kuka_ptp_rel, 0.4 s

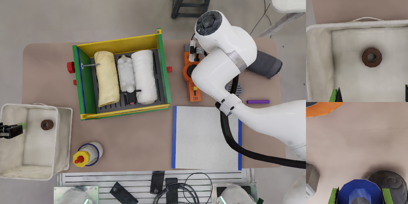R joints -9 39 38 -79 -47 93 -49, 664 -301 86, -3 -45 -89, 100 -7 0, 49. L joints 7 -34 3 -142 0 119 11, 411 480 224, 17 1 -99, -1 -100 -1, 70. Camera 451 -5 845, 6 1 -100, -2 -100 -1

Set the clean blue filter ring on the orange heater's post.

R: PTP_REL {A1 0.04, A2 0.08, A3 -0.03, A4 0.22, A5 0.01, A6 -0.06, A7 -0.06}
R: GRIP(8.8)
L: GRIP(70.2)
